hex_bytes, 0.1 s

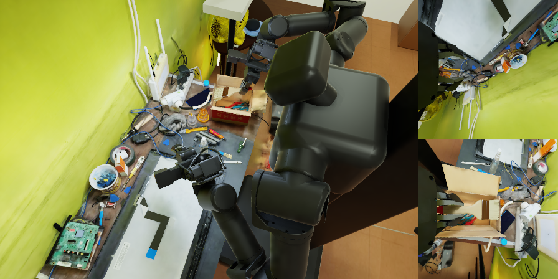R 149 835 772, -29 96 -5, 13 9 99, 22. L -115 784 411, -47 68 56, -23 -71 66, 48. Camera 1009, 0 85 52, 100 0 0

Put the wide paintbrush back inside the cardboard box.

7F68168EF7FA7A1802FFF8008008008008008008CB
